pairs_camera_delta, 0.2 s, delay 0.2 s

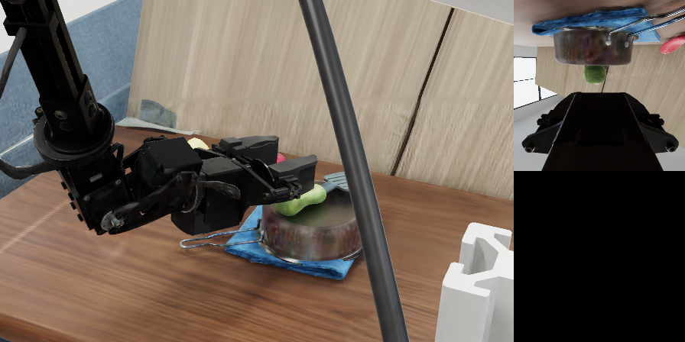R 22 -6 644, 78 -16 61, -62 -34 71, 39. Camera 377, 0 -88 -47

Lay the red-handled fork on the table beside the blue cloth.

position x=+5 y=-52 z=+0 rotation rx=-22.2 ry=-13.1 rz=-15.3 grip=+5
